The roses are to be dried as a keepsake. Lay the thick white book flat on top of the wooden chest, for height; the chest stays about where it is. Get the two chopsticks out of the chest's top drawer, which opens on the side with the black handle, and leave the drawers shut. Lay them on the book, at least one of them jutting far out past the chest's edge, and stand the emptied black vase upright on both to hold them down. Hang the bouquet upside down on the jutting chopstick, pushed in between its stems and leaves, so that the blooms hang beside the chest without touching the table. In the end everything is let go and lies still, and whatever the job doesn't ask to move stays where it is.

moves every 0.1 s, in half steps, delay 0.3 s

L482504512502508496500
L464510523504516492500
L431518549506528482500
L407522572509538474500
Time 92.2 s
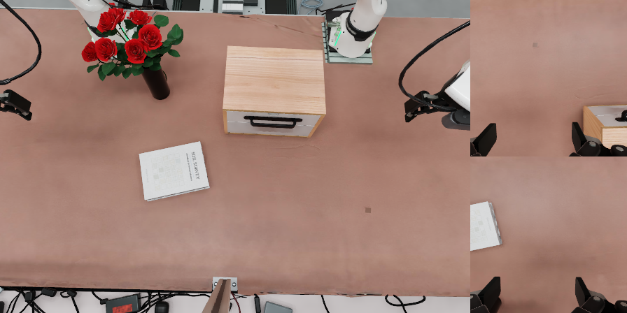C571 R364657327497600500400497500089e364595446 L616659326502600499400502510088e625593446

L386526596511548468500
L378522612513554464500
L380520620513558462500
L386518624513562462500
L392518622513564462500
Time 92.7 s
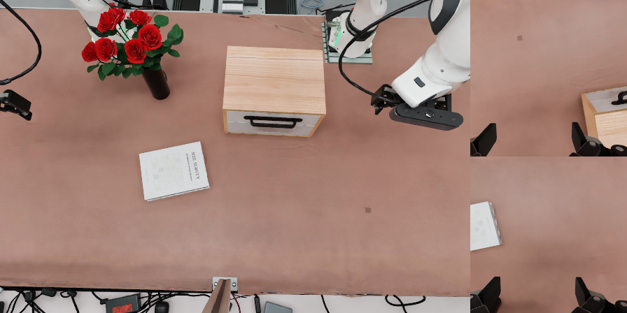C571 R364657327497600500400497500089e364595446 L599665334512599503405510529088e622593447

L396518620515566462500
L398520616513568462500
L398520612513570462500
L394524608513574462500
L392528604513576462500
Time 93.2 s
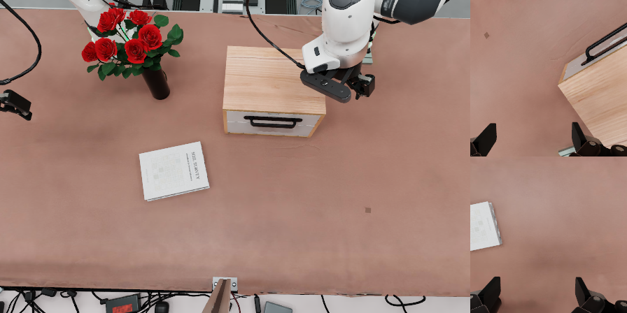C571 R364657327497600500400497500089e364595446 L569671359537593503432525569088e615593452

L388532600511578464500
L386536598509578464500
L384538596507580466500
L384538596505580466500
L382540594501580466500
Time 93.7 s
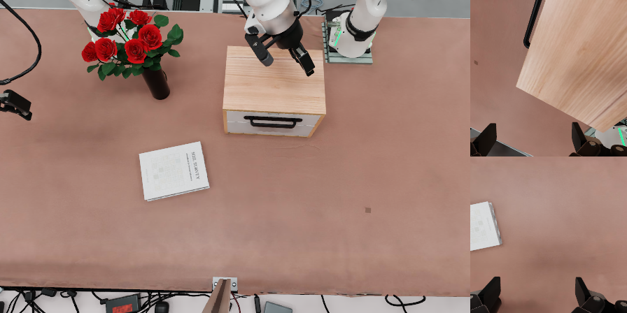C571 R364657327497600500400497500089e364595446 L548676380552585489473529592088e608594453

L378542592499580466500
L374546591495580468500
L368548589493580470500
L362550585491578470500
L360552583487576472500
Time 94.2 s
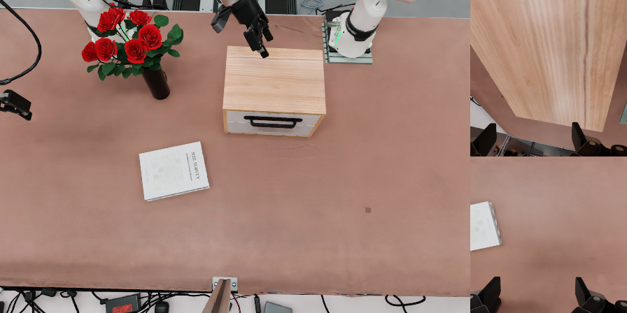C571 R364657327497600500400497500089e364595446 L523686403553573457534528590088e596598452

L356556579485572472500
L352560579481570474500
L349564575479568474500
L347566573475566474500
L345568565474562477500
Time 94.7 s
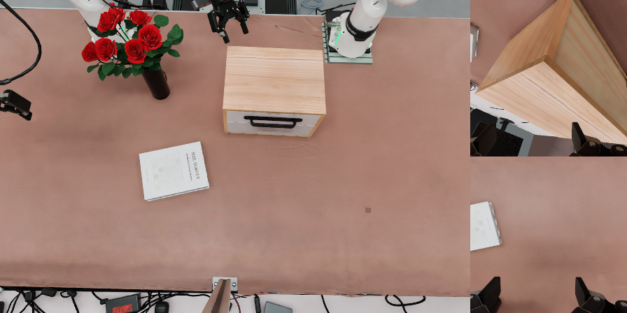C571 R364657327497600500400497500089e364595446 L500696420536562430574526562088e582606452

L343570559470560477500
L339570553468558479500
L337572547466556479500
L333574539464556479500
L329576529464556481500
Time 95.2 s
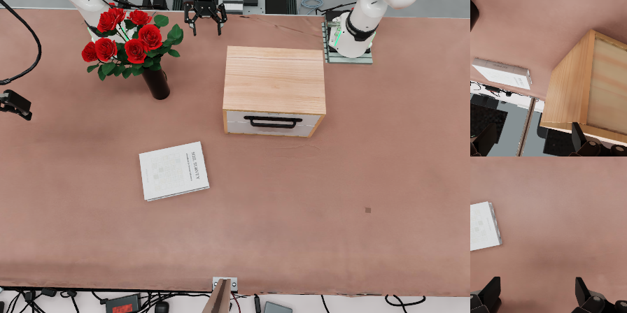C571 R364657327497600500400497500089e364595446 L470711435504544410597520514088e563623458

L344568511466550483500
L360558495468546485500
L394536478474536487500
L419518470480528488500
L450500477486518492500
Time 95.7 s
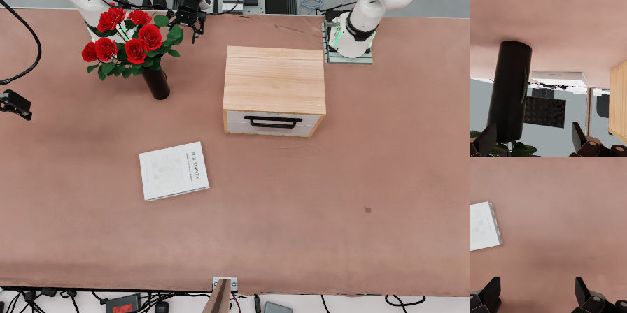C571 R364657327497600500400497500089e364595446 L442726440474524407597507475088e552641465

L466488491492512496500
L476486502494508498500
L480486506496506500500
L482486506496504500500
L482488506
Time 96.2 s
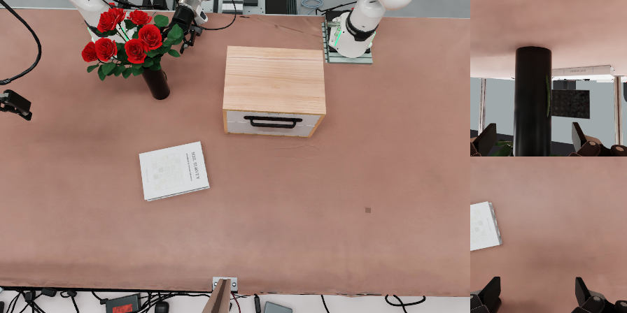C571 R364657327497600500400497500089e364595446 L435730436466519408594500465088e549647466

L486490504
L490496504
L496500502
L498504500
L500504498
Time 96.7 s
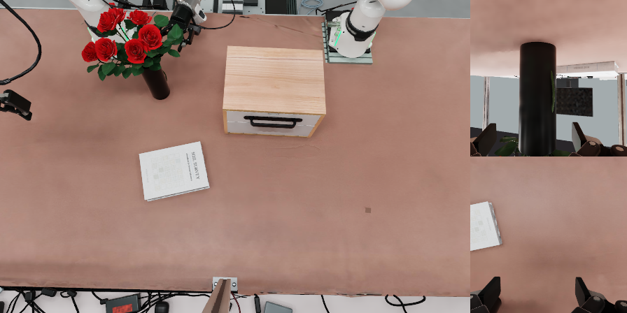C571 R364657327497600500400497500089e364595446 L433728437464518408593500464088e549647466

L500504498
hold
hold
hold
hold
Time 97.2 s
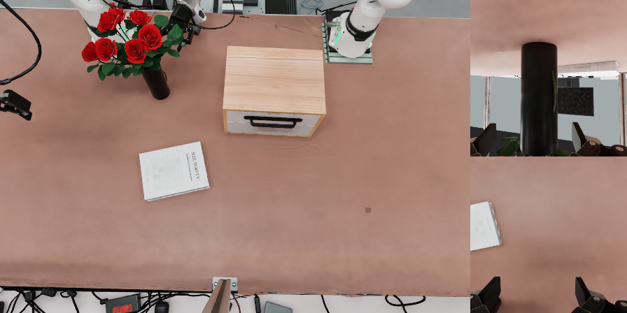C571 R364657327497600500400497500089e364595446 L432729437464517408593500463088e549648466

hold
L494502484
L485506466
L477512444
L473518431
L471522427
L473522427
L473520435
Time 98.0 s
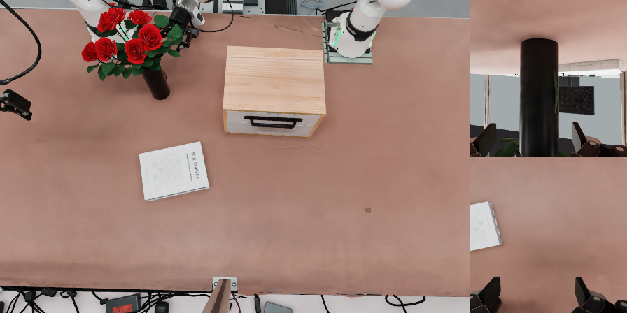C571 R364657327497600500400497500089e364595446 L430729432464516408593500463088e549649465

L475518442
L477516448
L477516450
L479516450
L479514448
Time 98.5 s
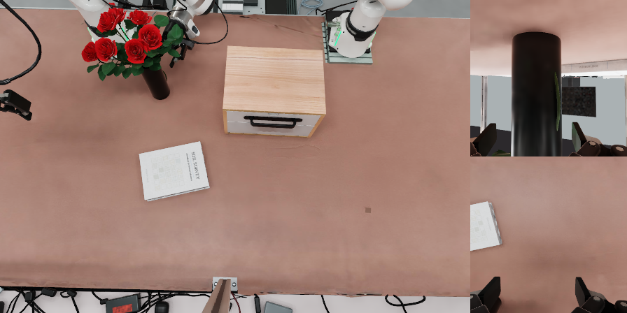C571 R364657327497600500400497500089e364595446 L425731420464516408593499463088e548654461

L479514450
L481514450
L485512466
L492510478
L494508490
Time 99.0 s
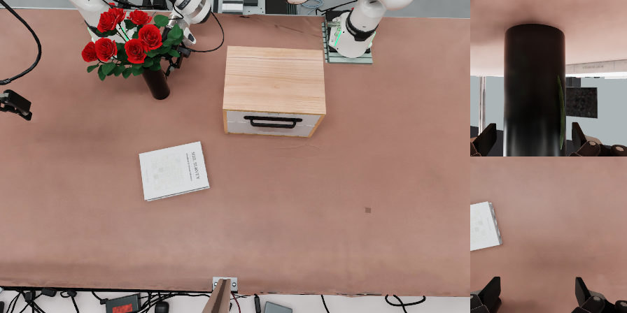C571 R364657327497600500400497500089e364595446 L421733410464516408593499463088e547659459

L496506496
L498504496
L498502496
L498502496
L500504496
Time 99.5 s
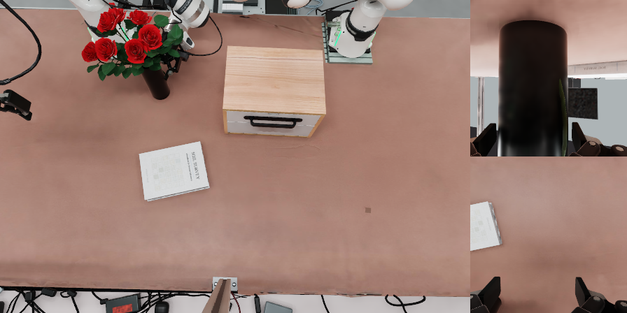C571 R364657327497600500400497500089e364595446 L421734408464516408593499463088e547661458

L500504496
L502504498
hold
hold
hold
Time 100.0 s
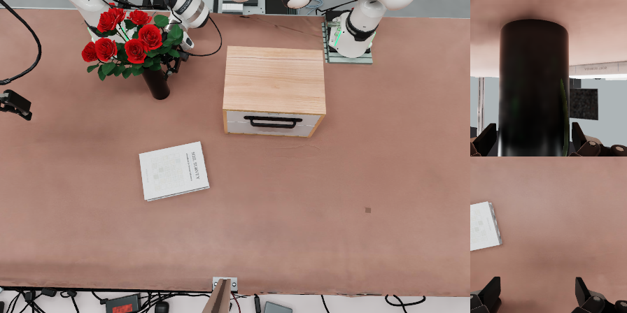C571 R364657327497600500400497500089e364595446 L420734408464517408593500463088e547661458

hold
hold
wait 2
L500500500500500500460
L502500500500500500460
L502500500500500500460
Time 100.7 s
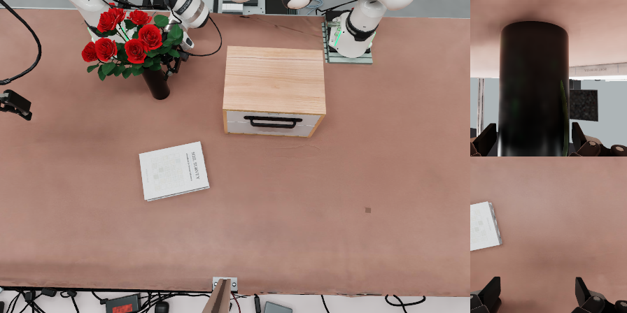C571 R364657327497600500400497500089e364595446 L420734408464517408593500463088e547661457

L500500500500500500460
L500500500500500500460
L500500500500500500460
hold
hold
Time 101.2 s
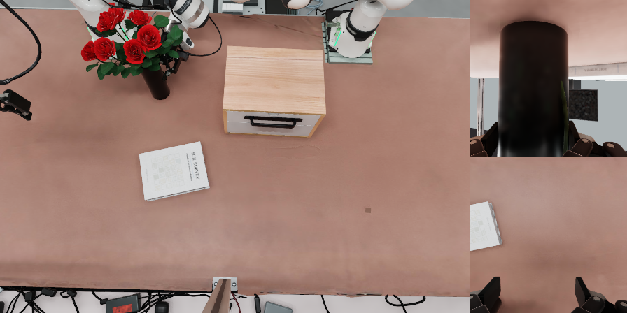C571 R364657327497600500400497500089e364595446 L420734408464517408593500463079e547661457

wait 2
L500478500
L500458500
L508422496500498500490
L516384490500494500490
L540348475498486500490
L565320459498480500490
L593312446496474500490
L613316440496472500490
L627328437494472498490
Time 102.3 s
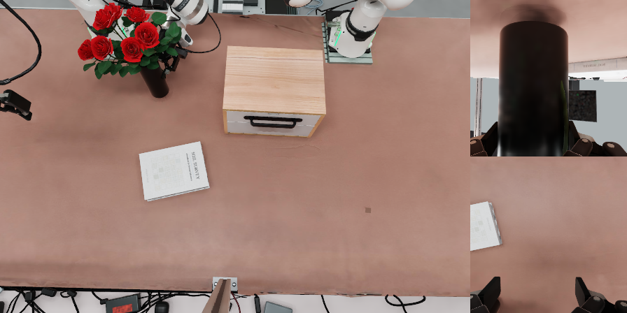C571 R364657327497600500400497500089e364595446 L421728406466519408594500465079e548656456

L637340437494472498490
L645350437494470498490
L649356439494468498490
L653360439494468500490
L657362441494468500490
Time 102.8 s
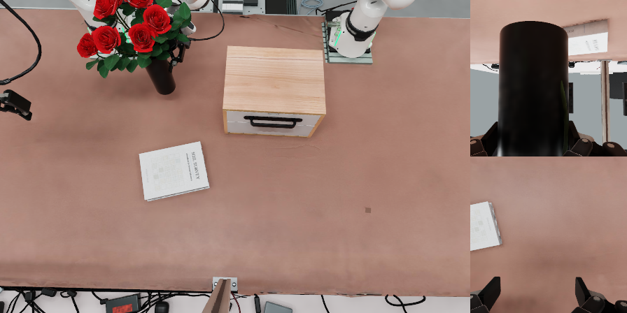C571 R364657327497600500400497500089e364595446 L435704395480520404598500480079e555637452

L661368441494468500490
L665370441494466500490
L671376443494464500490
L675382443494464500490
L677390445494464500490
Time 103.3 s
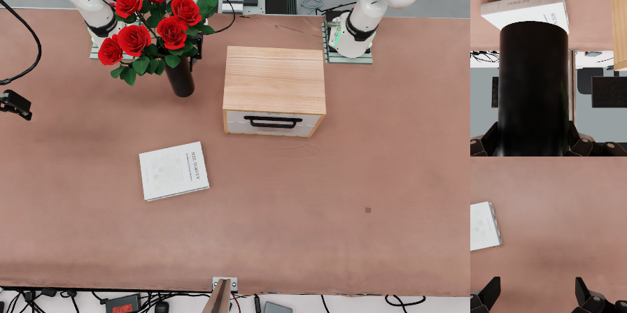C571 R364657327497600500400497500089e364595446 L459687381500520402600500500079e566621450

L679394446494462500490
L683400446494462500490
L685406448494460500490
L689412452494460500490
L691418454494460500490
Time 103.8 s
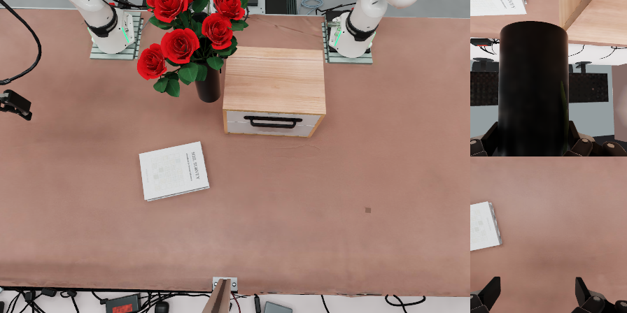C571 R364657327497600500400497500089e364595446 L484676369520520404598499520079e577611449

L691426458494460502490
L693430462494460502490
L693436466494460504490
L693442470494460504490
L695448472494458504490
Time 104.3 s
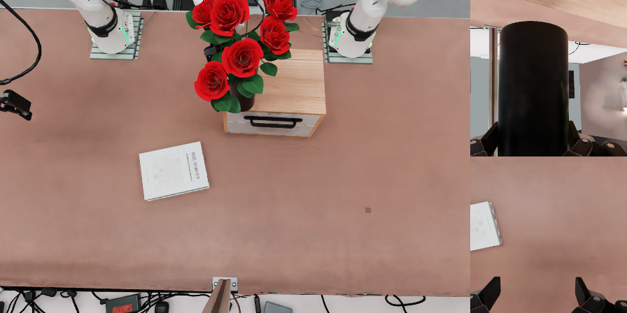C571 R364657327497600500400497500089e364595446 L509671359538519410592497539079e585604448

L696452476492458502490
L694458478492458502490
L692464482492458502490
L692470486494458504490
L690474488494458504490
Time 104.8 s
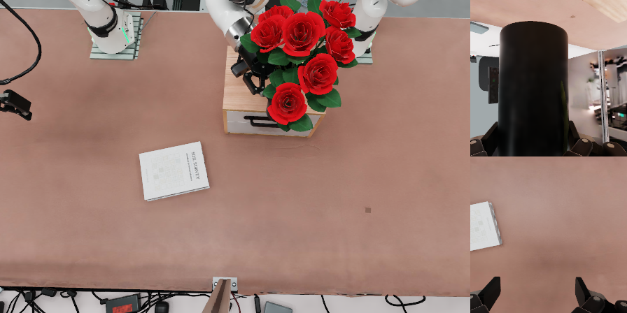C571 R364657327497600500400497500089e364595446 L537669349557519420581497558079e593600448

L688478492494458504490
L686482494494458502490
L684486496494460502490
L682490498494460502490
L678496502494460504490
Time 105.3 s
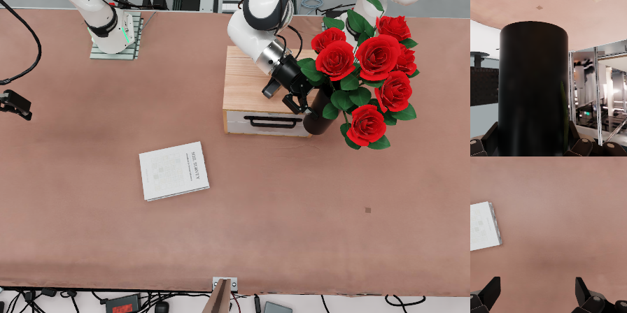C571 R364657327497600500400497500089e364595446 L567673341574518435566497575079e599599445

L674502503494460504490
L670510503494460504490
L666516501494460504490
L660526501494460502490
L656532499494458502490
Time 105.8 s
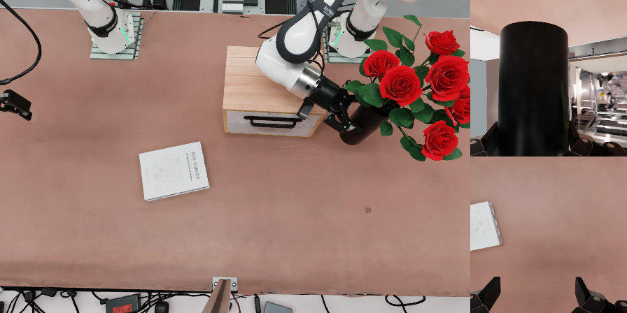C571 R364657327497600500400497500089e364595446 L597679335586517452549496587079e603599440

L652540501494458500490
L648544499492458500490
L642548497492458500490
L636548495492458500490
L624546496494458500490
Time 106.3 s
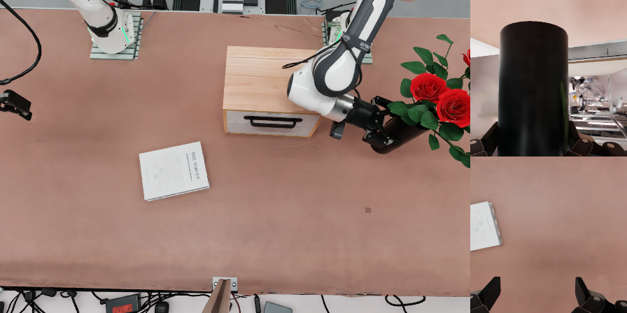C571 R364657327497600500400497500089e364595446 L625689332594518470531497595079e606601433

L612544498494460498490
L596542500492462498490
L584538500492464496490
L570534503492468496490
L562530505492468496490
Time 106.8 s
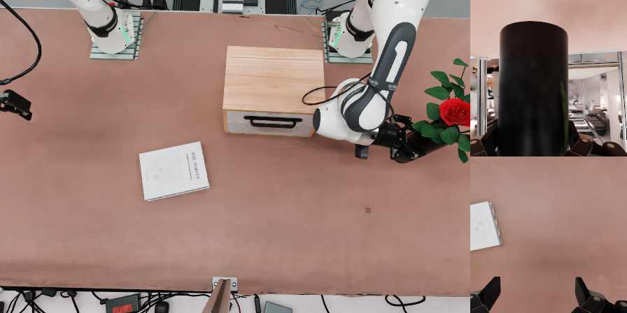C571 R364657327497600500400497500089e364595446 L649705329598519489512496599079e607609420

L550524507492470496490
L542520507492472496490
L532514507492474494490
L526510509494476494490
L520506512494478494490
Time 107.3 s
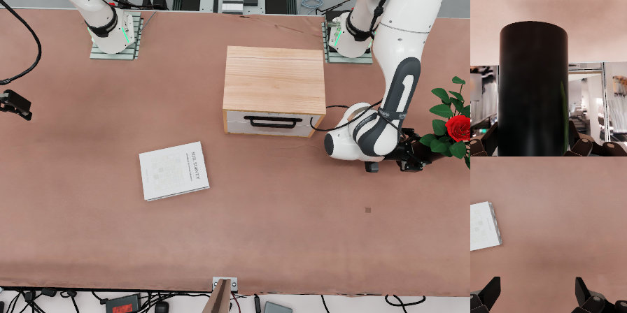C571 R364657327497600500400497500089e364595446 L661720328598519503497496600079e607620408

L516502514494480494490
L514496514492482492490
L514494516492484492490
L512490516492486492490
L512486516494486492490
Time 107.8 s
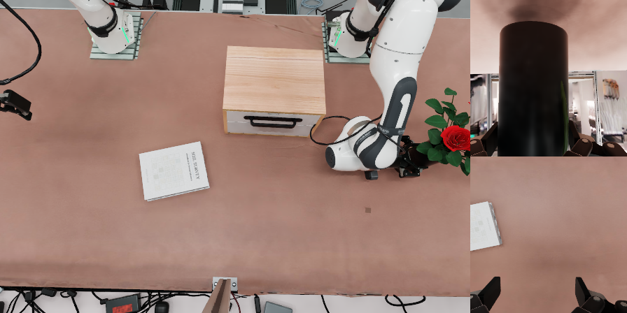C571 R364657327497600500400497500089e364595446 L663729327598520509492496600079e607627402

L512484516494488494490
L512480516494488494490
L512486516494488496490
L512492516494488496490
L512500516494488496490
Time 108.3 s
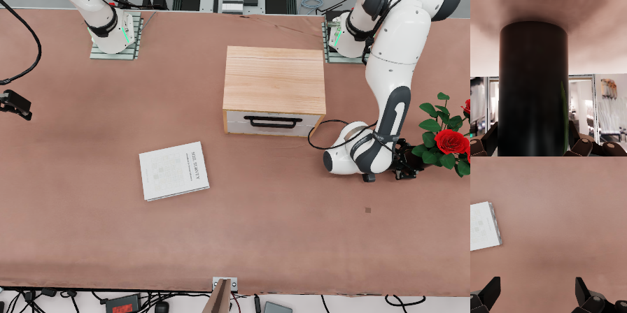C571 R364657327497600500400497500089e364595446 L663734327598519510491496600079e606632400

L512506516494488496490
L512506516494488496490
L512506516494488496490
L512506516494488496490
L512506516492488498490
L512506516492488498490
L512506516492488498490
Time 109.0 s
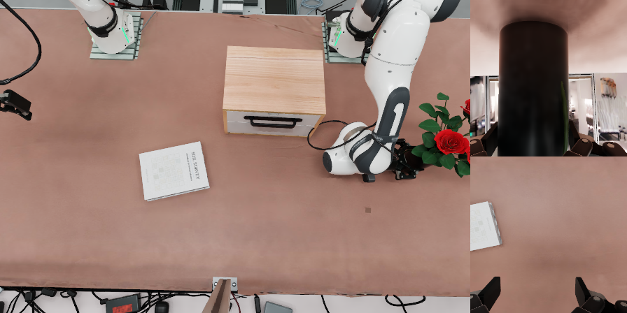C571 R364657327497600500400497500089e364595446 L663734327598518510491496599079e606632400

L512506514496490498490
L512506512498494498490
L510506510
L510506510
L510506510
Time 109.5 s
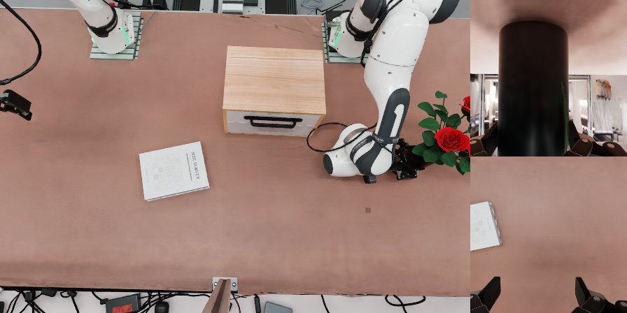C571 R364657327497600500400497500089e364595446 L663734328598518513487499599079e606633399

L510506510
L510506510
L508506510
L508506510
L508506510
L508506510
L508506510
R504514500500492496500 L508506510500498500514
R508528498502486494500 L508506510500498500510
R514550496502472488500 L508506510500498500510
R520566494500462482500 L508506510500498500508
R526586491499450474500 L502502506
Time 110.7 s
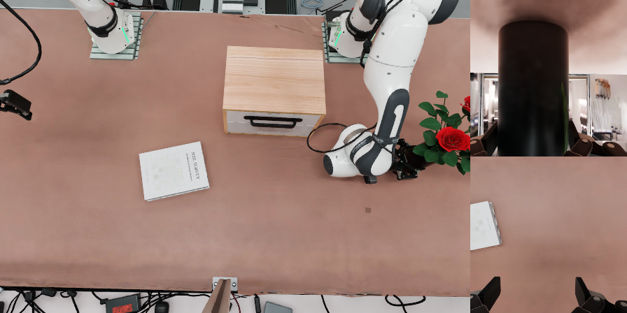C571 R364657327497600500400497498089e364595446 L664734328598517513487499599080e606634399

R528598493497440470500 L494496502
R534610493495432466500 L476488494
R538616493491428462500 L464486489
R546622493489426462500 L452482487
R548624495485426460500 L446482489
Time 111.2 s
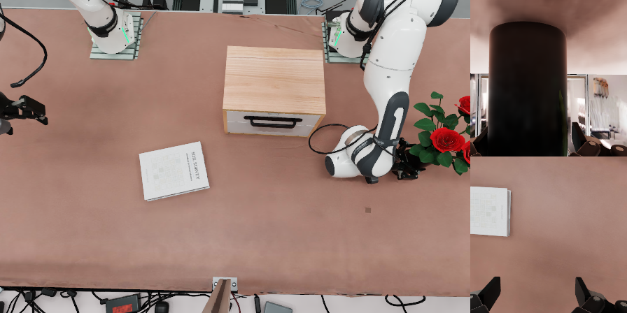C571 R368671326508600502405508469089e363595444 L666736329598516514486499599088e605635398

R554628495483426460500 L444480493
R558630495481426460500 L444480495
R564632497477428460500 L442480495
R568632497475428460500 L438480493506498498500
R570634499473430459500 L428480491506498498500
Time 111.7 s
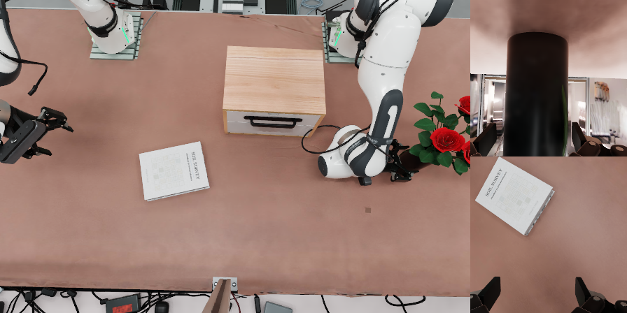C571 R376695326530595505436524427089e361598438 L658735327597519513486502599088e603635399

R570634499471430459500 L420480488506498496500
R566626501469436461500 L410478488508496504500
R564620501469440461500 L404476490508494510500
R556600501471450467500 L400472498511490530500
R550584501473458471500 L400464508511486546500
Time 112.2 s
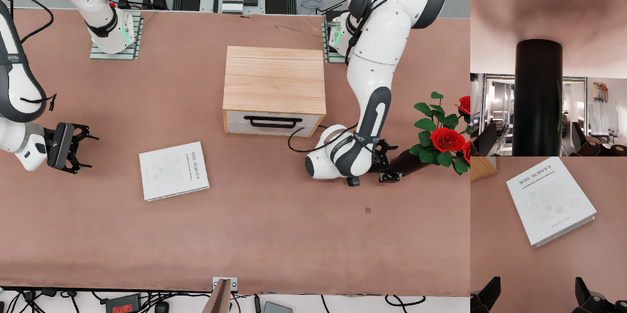C571 R387721327549587511484521403089e358605425 L645732326597519513486502599088e599636400

R542560495478470476500 L396456520509488566500
R536542491482478480500 L391442528510490578500
R526518487488488486500 L385438530508496588500
R518502486492496490500 L381436534508502592500
R512494484494500492500 L377440540508506592500
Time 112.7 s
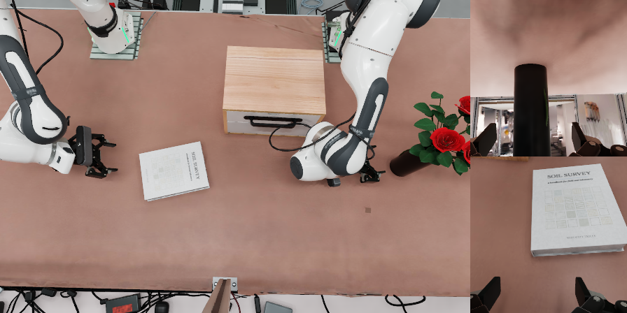C571 R396742330560579516520504402089e354615415 L622730326586546522479492597088e599632403

R510490486496502492500 L373446545508508590500
R508492488496502494500 L367448547510508588500
R508492490498502494500 L361452545510508586500
R506494492 L355450543508506584500
R506498494 L351448539508502584500
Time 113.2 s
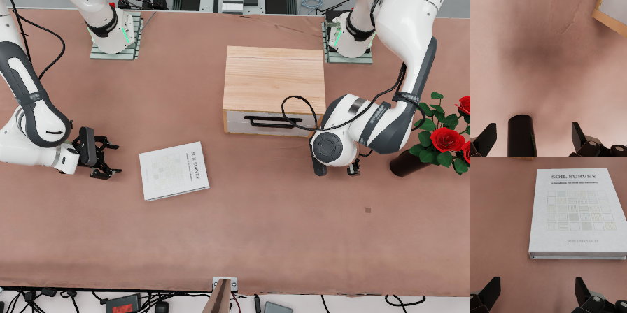C571 R398744329561578515522502403089e353616413 L597722329548584526486478597088e609616411

R504500496 L359448539506498580500
L367448539505496576500
L393458538503494566500
L413466540501492556500
L445480537499494540500
